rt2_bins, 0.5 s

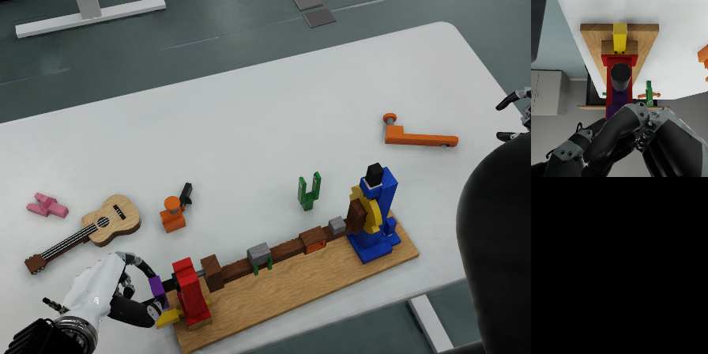R 442 -318 204, 43 90 -7, 89 -41 20, 40, tips -46 119 180, -50 180 197, -52 124 145, -72 130 134, -91 136 124. L 340 230 136, 14 -85 -50, 99 16 0, 27, tips 52 112 185, 55 175 196, 55 125 144, 76 130 135, 96 133 126. Camera -14 172 858, 56 -15 -82, -26 -97 0

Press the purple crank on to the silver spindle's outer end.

0 128 128 128 128 128 128 135 128 128 128 128 128 128 128 128 128 128 128 128 128 128 128 129 122 128 127 128 128 255 128 128 128 128 128 128 128 128 128 128 128 128 128 128 128
